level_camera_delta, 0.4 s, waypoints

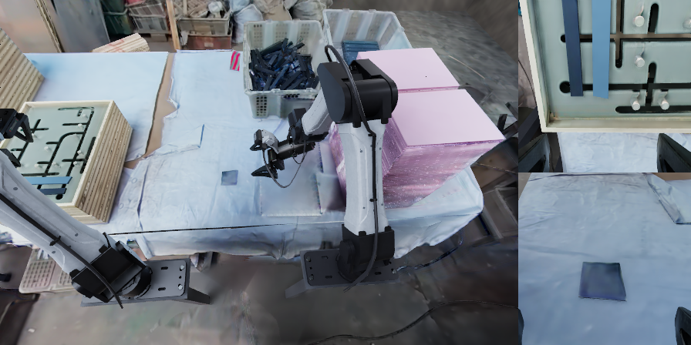R 10 657 431, -86 50 -6, -6 1 100, 97. L -556 490 336, -5 100 -1, -6 1 100, 70. Camera 768, 3 86 51, 100 -4 0

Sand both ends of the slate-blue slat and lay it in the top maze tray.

done
